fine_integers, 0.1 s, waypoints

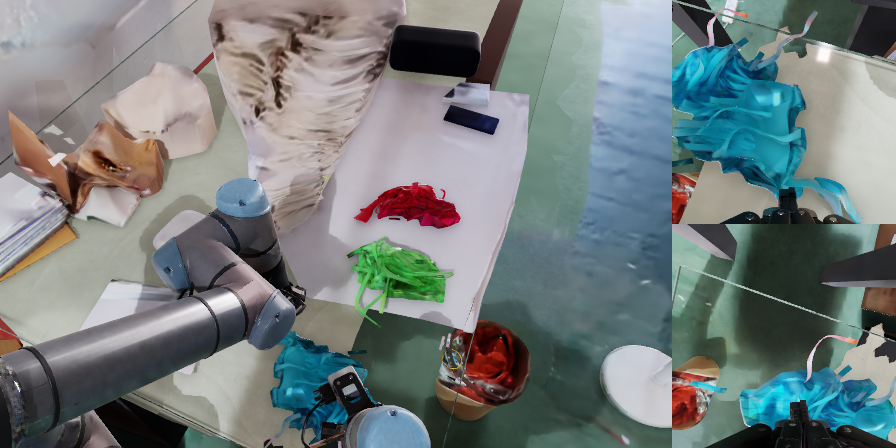R 222 -14 101, 24 18 -95, -22 97 13, 0. L 382 179 102, -13 -16 -98, -22 97 -13, 0. Camera 7 -44 953, 59 17 -79, 28 -96 0
22214,-1405,10117,-3000,28543,2295,25,38225,17935,10230,3146,-29654,2193,0

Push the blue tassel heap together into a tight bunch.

22189,-1258,3575,-3163,29444,2150,0,38225,17953,3611,3094,-29783,2147,0
